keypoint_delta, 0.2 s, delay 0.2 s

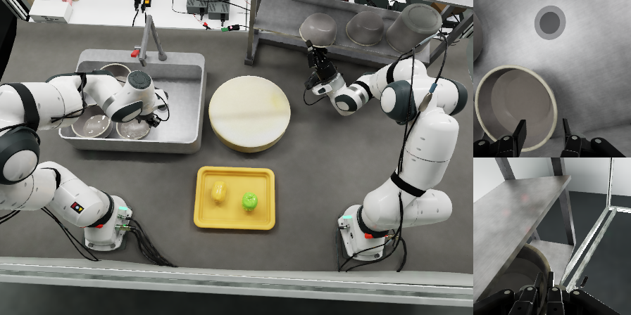R 312 929 854, -59 -56 58, -58 -20 -79, 10. L -372 1095 567, -22 97 7, 91 23 -36, 47. Camera 1220, 1 94 35, 100 -1 0

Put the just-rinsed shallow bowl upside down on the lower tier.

R507515509494498492504503506 L497495493502499501510504499
